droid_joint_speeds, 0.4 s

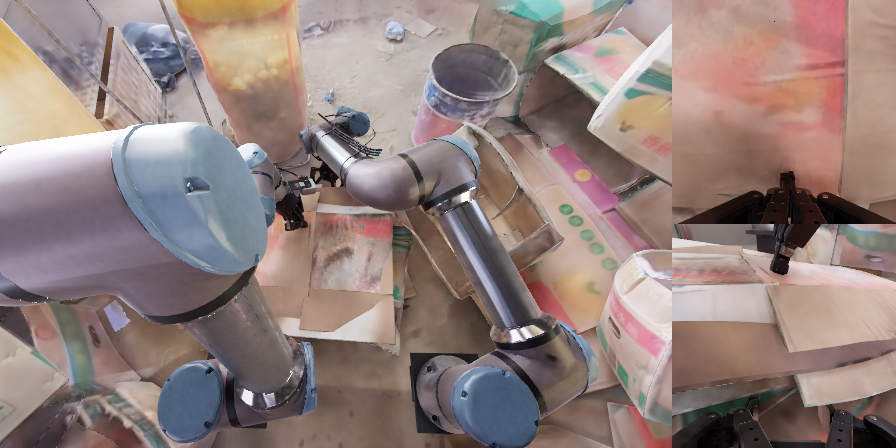R joints -64 -166 -42 -106 127 34, 604 77 57, -76 30 -58, 37 93 -1, 61. L joints -79 -111 -128 -40 74 -254, 444 126 156, -9 -30 -95, 99 -7 -8, 0. Camera 75 0 941, 43 2 -90, 2 -100 -2

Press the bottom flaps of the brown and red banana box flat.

[0.00, 0.08, -0.02, -0.05, 0.00, 0.03, 0.31, 0.00, 0.00, 0.00, 0.00, 0.00, 0.00, 1.00]
